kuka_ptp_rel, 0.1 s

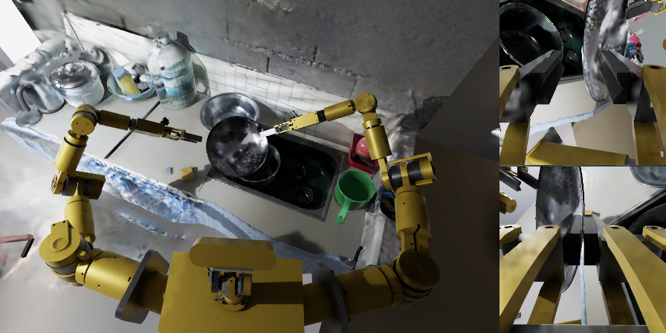R joints -12 61 55 -51 97 88 -5, 555 -61 455, 3 84 -54, 63 -43 -65, 2. L joints 11 47 -53 -84 -102 80 -33, 512 202 454, 15 -86 -49, -44 -50 75, 38. Camera -154 -31 1330, 54 2 -84, 6 -100 1

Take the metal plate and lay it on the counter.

R: GRIP(0.0)
L: PTP_REL {A1 0.60, A2 1.33, A3 0.85, A4 0.38, A5 0.75, A6 -1.24, A7 0.35}
L: GRIP(39.9)
